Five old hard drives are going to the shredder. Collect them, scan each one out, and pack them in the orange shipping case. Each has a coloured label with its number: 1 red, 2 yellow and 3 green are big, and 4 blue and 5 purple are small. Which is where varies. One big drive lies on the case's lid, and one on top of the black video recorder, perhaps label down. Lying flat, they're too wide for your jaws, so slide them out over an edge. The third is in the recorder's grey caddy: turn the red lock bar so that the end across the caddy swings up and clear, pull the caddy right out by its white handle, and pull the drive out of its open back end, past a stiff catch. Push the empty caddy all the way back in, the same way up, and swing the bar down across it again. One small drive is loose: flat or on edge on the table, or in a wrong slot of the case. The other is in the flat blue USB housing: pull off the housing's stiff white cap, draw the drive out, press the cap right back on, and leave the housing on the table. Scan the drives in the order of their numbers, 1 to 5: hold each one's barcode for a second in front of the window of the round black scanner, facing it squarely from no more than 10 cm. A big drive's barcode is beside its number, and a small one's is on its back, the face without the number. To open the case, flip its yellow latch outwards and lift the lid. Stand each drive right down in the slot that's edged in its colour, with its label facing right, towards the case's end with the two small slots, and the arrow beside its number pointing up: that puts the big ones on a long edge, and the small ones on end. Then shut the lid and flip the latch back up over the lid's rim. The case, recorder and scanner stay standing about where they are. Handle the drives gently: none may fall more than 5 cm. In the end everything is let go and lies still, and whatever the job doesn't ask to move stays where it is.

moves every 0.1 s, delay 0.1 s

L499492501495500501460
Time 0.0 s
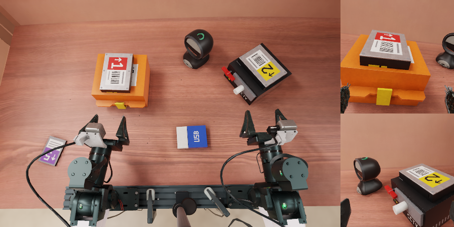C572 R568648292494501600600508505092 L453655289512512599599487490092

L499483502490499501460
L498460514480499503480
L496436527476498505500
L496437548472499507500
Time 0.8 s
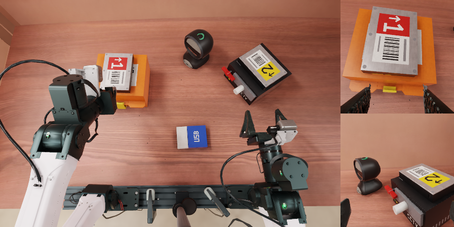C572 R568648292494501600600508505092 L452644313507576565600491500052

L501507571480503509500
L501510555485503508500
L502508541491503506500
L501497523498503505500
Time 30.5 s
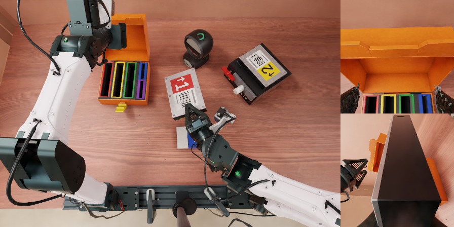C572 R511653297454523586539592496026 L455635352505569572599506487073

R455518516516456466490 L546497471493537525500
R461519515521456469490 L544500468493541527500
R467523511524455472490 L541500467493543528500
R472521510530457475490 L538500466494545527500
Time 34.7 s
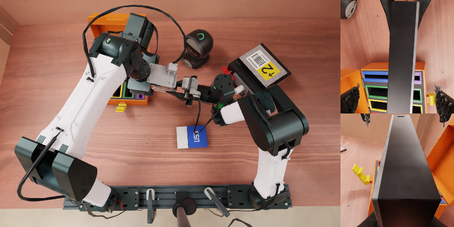C572 R497667321402502520519475595026 L485650318518596523482527405073

L496518503497502501500
L497518503497501501500
L498519503496501501500
L498520502496501502500
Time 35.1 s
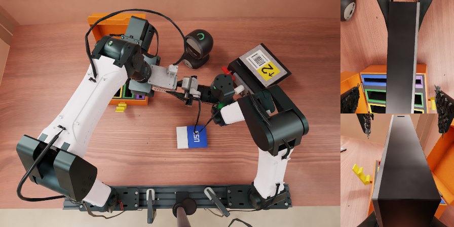C572 R497667321402502520519475595026 L485652319519595524481527406073

L499521502496501502500
L499521501496501502500
L497518502496501502500
L495517503497500501500
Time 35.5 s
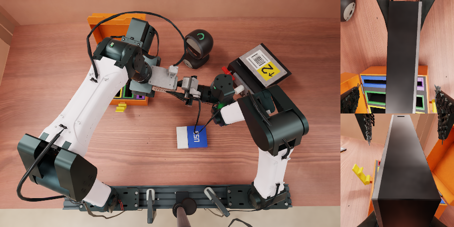C572 R497667321402502520519475595026 L485653319519595524481528406073

L495516503497501501500
L496515501496501502500
L496513501497501502500
L496513502497501502500
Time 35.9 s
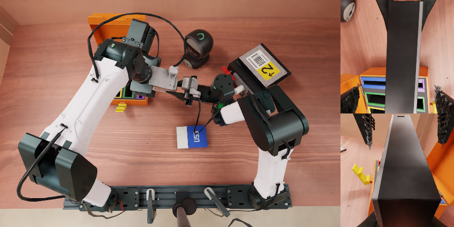C572 R497667321402502520519475595026 L485654319520595524481528406073

L496513502497501502460
L496512502497501502460
L496509501498500501460
L497504501499500501467
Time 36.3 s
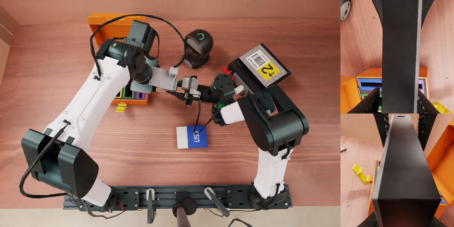C572 R497667321402502521520475595026 L485657320519596522480526405026

L498501501499500500476
L498501501500500500476
L498501501500500500475
L498500501
L498500501
L498500501
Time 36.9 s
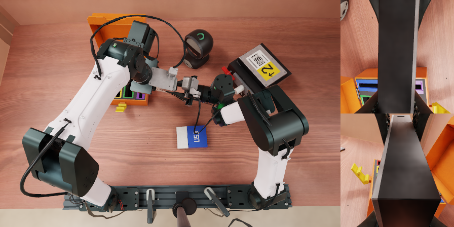C572 R497667321402502521520475595026 L485657320519596522480525405026

L498500501
hold
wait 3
R500499499500499500533
R500499499500499500533
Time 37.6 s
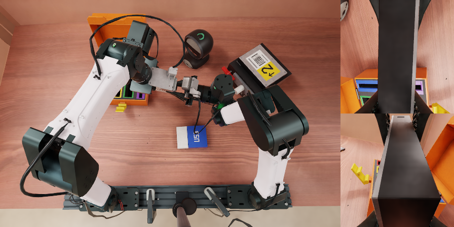C572 R497667321402502521519475595032 L485657320520596521480525405026

R500500499500499500526
L504494498
R500500503 L506492498
R500500503 L506492498
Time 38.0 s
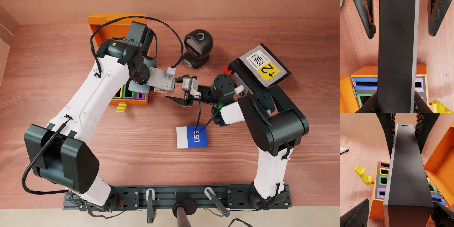C572 R497667320402502518517474595058 L483659320517596520480523405026

R500500503 L505492498
R501501503 L504492499
R511501497499502499500 L504493499
R521501491 L504493499
R541502487496502498492 L503493499
R555504485495501498492 L502494499
R560503491492504496500 L503493505501493499490
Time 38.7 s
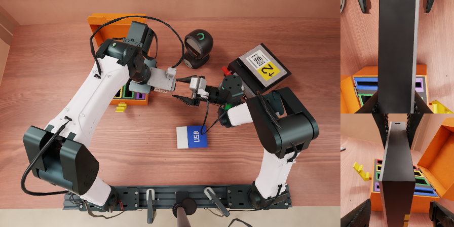C572 R509665320403503524523476594051 L483657320518596522480525405026

R557503496489507494500 L505492511500487500490
R552496508489512491500 L508496518500472502490
R551491520491515489500 L510501528500460504490
R553487527492518486500 L509513530499450504490
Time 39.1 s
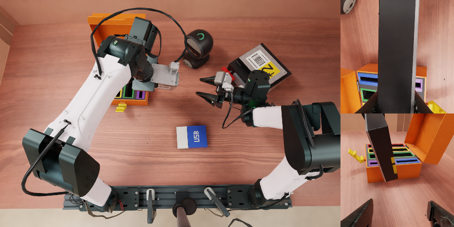C572 R528666322408519535535498594051 L487653322514596526498526404026

R557484533493521483500 L507519530499445505490
R562483532491522479500 L505518529503442504490
R566485533489523476500 L507513530508441504490
R571485533487522473500 L506516527511441504490
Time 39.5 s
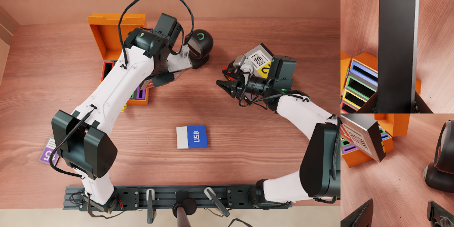C572 R548661330424544547557510582051 L494657329499596527546525414026

R574486532485521471500 L505520525513441504490
R576488530483520470500 L505520524517442503490
R577498529480519470500 L506517525520443502490
R564509523482516475500 L508511525525444500490
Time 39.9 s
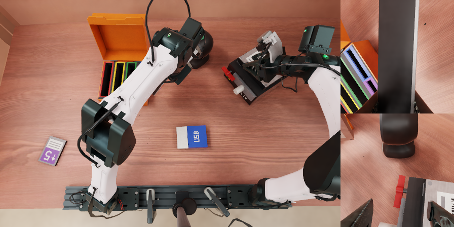C572 R570651338451572549576508565051 L500662333483593532582531452026

R551512518486512480500 L509508525529445499490
R530514509491507487500 L510506523532447497490
R516514505495503493500 L510507522535449497490
R507515502496501497500 L510506519537452495490
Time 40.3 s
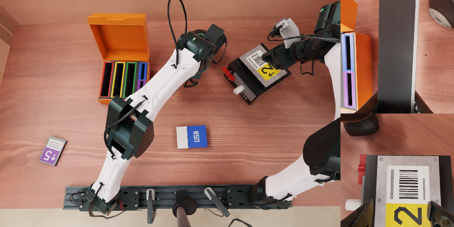C572 R582650342469583546583500556051 L508664338470586541595530506026

R504514502496500499500 L510506518539454494490
R503514502496500499500 L506503516535462496490
R502514502496499500500 L501501515530469498490
R501512501497499500500 L494500514522480502490
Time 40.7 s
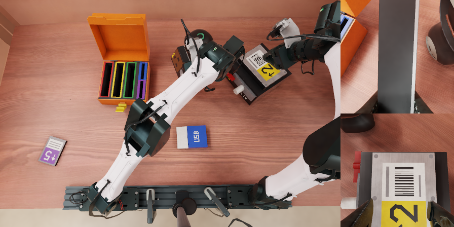C572 R583652343470584545583500556051 L515666339461577551587513547026

R500507500 L490499514516487504490
R500501500 L489500512511493507490
L490501512509496508490
L490501511507497509490
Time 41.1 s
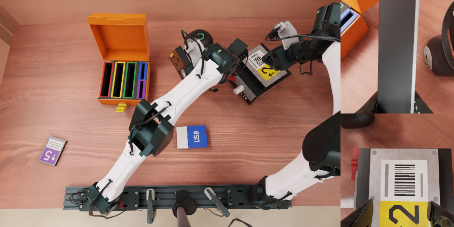C572 R583654343470585543583501556051 L515665340460575553583505556026

L489502510506497510490
L489503509505498510490
L491501507505499508490
L493496506504499506490
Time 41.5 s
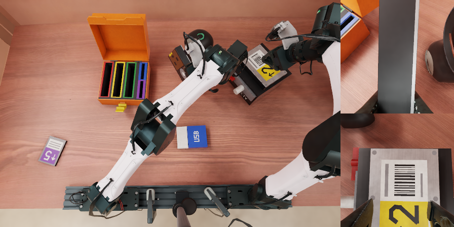C572 R583654343470585543583501556051 L514667342455571554582508557026

L493495503503499504490
L496498502501500503490
L498499500
hold
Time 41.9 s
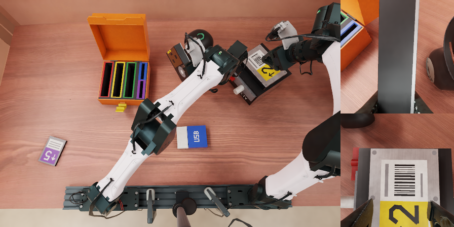C572 R583654343470585543583501556051 L513665343453568556581509558026

hold
hold
L492494499494502498490
L485486500489504496490
L474477496477510490490
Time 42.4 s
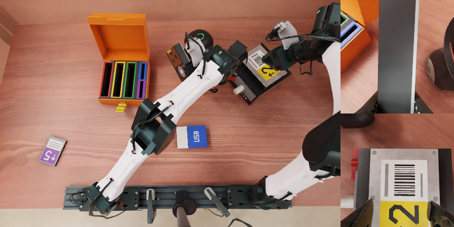C572 R583654343470585543583501556051 L512666342452569554582512556026

L466465494469515484490
L463449492468522476490
L467439491472527468490
L466440485476534465490
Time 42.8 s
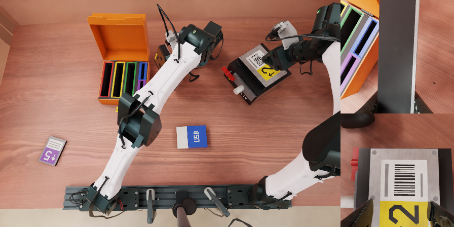C572 R583654343470585543583501556051 L494660341466589529589520541026

L465448480478538463490
L464457483485539467490
L465464488492538471490
L462473490497531481490
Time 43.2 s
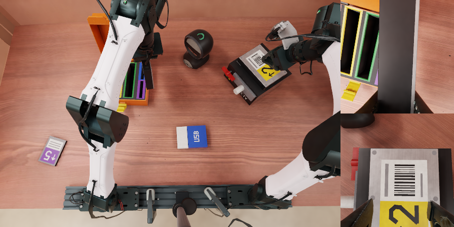C572 R583654343470585543583501556051 L473647339496599517599501514026

L458478489500524490490
L452480490506515503490
L446481492511508512490
L450481490519507512490
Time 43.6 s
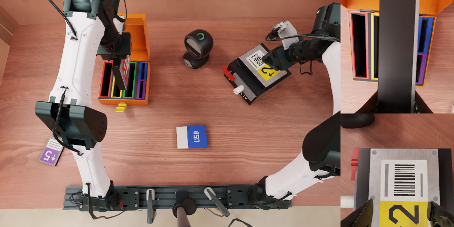C572 R583654343470585543583501556051 L454646338495598517600506500026

L452482486524507510490
L466485481521508505490
L480488479516509502490
L497491487509508499490
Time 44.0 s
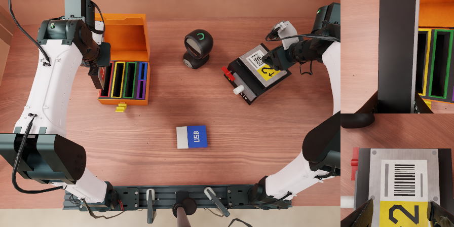C572 R583654343470585543583501556051 L439645333483590540598519499026

L505493494505507497490
L508495500504506495490
L508498501505505495490
L507507502505504494490
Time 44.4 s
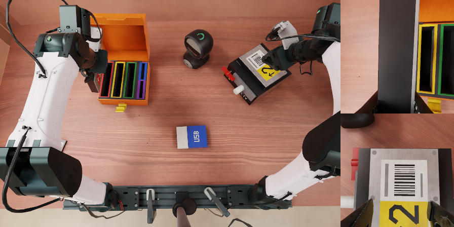C572 R583654343470585543583501556051 L438647332482590540598521496026

L507514501505503494490
L506518501504503494490
L506519501504503494490
L506512502505503494490
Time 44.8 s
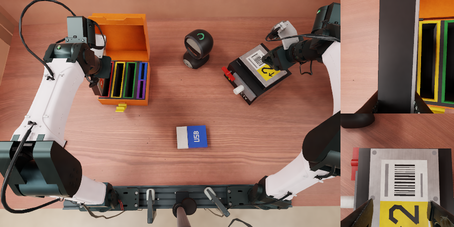C572 R583654343470585543583501556051 L438657332482590541598521496026

L507507501504503494490
L507499501504503494490
L507493503505503494490
L507491503505503494490
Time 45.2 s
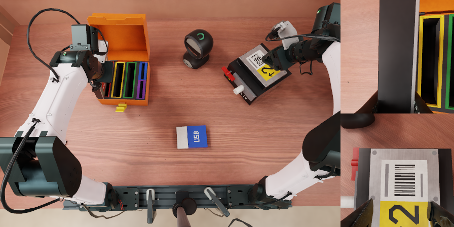C572 R583654343470585543583501556051 L438661332482590540598521496026

L507491503504503494490
L507491503504503494490
L507491503505503494490
L508491503504503494490
L508492501503503494490
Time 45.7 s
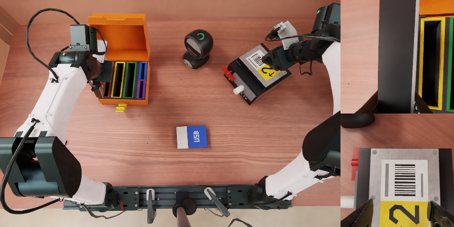C572 R583654343470585543583501556051 L437660333483589542598520496026

L507494500502502495490
L505497500501502497490
L503499500
hold
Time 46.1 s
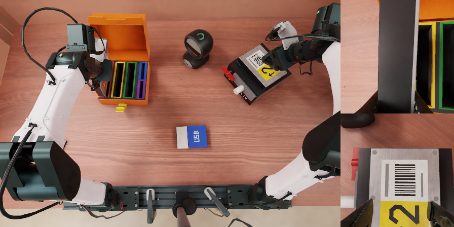C572 R583654343470585543583501556051 L439658333488589544598516494026

hold
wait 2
L500501501
L500503502501499501490
L501505504
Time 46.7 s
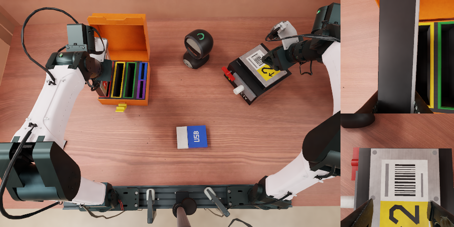C572 R583654343470585543583501556051 L439658333488589545598516494026

L501507505501498502490
L502508504
L502511503500498502490
L501514502500497502490
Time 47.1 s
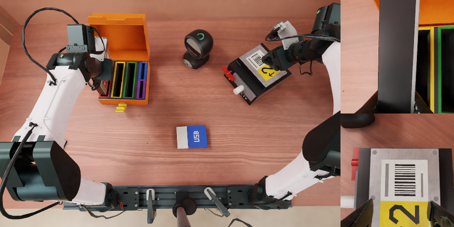C572 R583654343470585543583501556051 L439659334488587547598517494026

L501514501499497502490
L502514500498498501490
L502514501
L502515501
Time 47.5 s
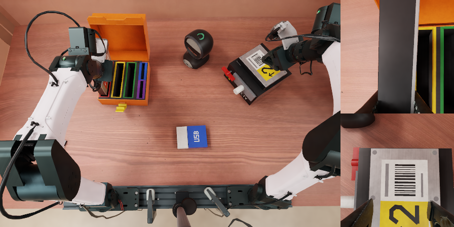C572 R583654343470585543583501556051 L439661334487587548598517495026

L501515500
L500515500498498501490
L500513501498498501490
L500511501498498501490
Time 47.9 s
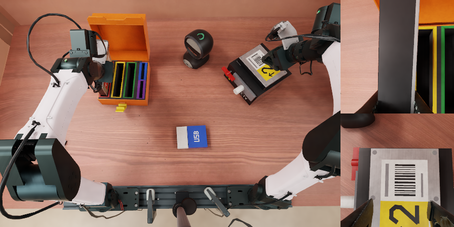C572 R583654343470585543583501556051 L439662334487587548598517495026

L500510501498498501490
L500510501498498501490
L500510501498498501490
L500510500498498501490
L501510500
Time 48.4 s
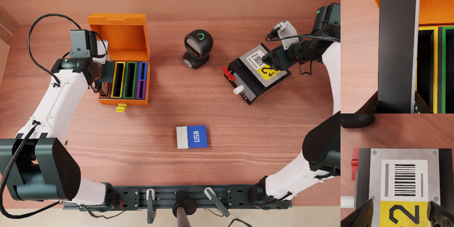C572 R583654343470585543583501556051 L439663335486587548598517497026

L501507499
L501504500
hold
hold
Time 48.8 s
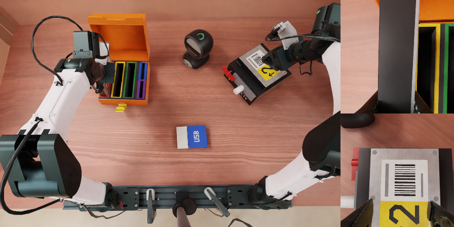C572 R583654343470585543583501556051 L439665335485587546598518497026

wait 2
L500497501500500499490
L499495503500500498490
L497492504500500497490
L497491505500500496490
L498493504499501493490
L496494502497501489490
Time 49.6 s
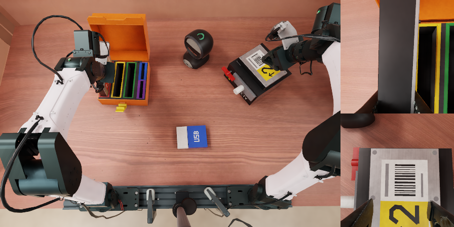C572 R583654343470585543583501556051 L439665335486588545598517497026

L494496503496501488490
L495498504495502488490
L497497503497502490490
L497499503498502492490
